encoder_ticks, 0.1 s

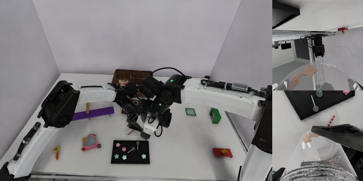R joints 55 104 90 -58 8 -106, 253 -76 159, 28 17 -94, 31 91 26, 93. L joints -44 141 112 -40 70 -105, 257 -73 110, -58 -75 -33, 76 -63 11, 84. Camera -163 -11 691, 75 0 -67, 2 -100 2
2677,3233,3072,1385,2137,846,93,1542,3647,3319,1589,2845,851,84

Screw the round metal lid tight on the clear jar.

2679,3215,3118,1326,2135,849,93,1542,3647,3319,1591,2845,851,69
